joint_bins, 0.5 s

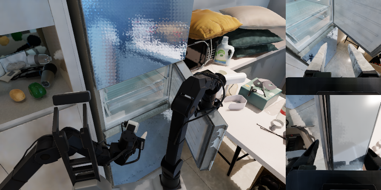R joints -53 95 -73 48 5 -49, 194 -559 13, 24 -21 -95, -7 -98 20, 91. L joints -87 134 -83 -35 51 -11, 156 -222 -3, 79 -55 -27, -58 -82 -1, 51. Camera -436 -106 709, 76 -17 -63, -22 -98 0

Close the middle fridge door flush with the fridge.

180 106 149 134 115 212 219 128 128 128 128 128 128 132
